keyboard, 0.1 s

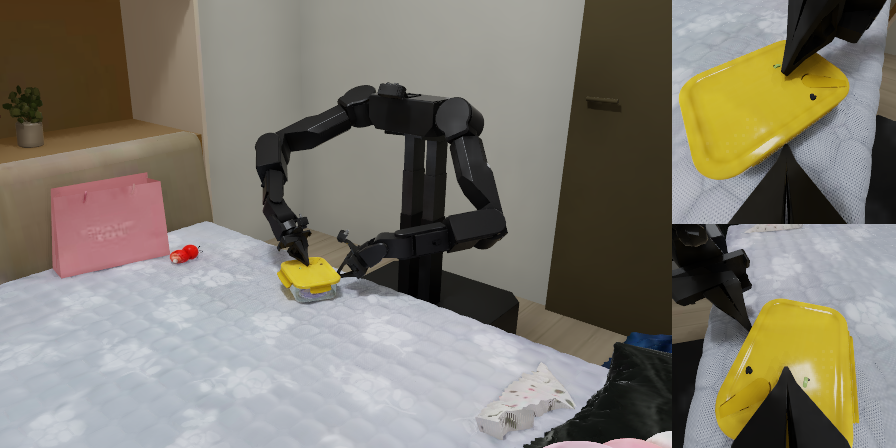R -89 747 1710, 48 60 -64, -80 0 -60, 0. L 9 775 1681, -75 64 19, 25 0 97, 0. Camera 818, 0 34 94, 100 0 0

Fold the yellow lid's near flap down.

R> r1 L> d1 w1
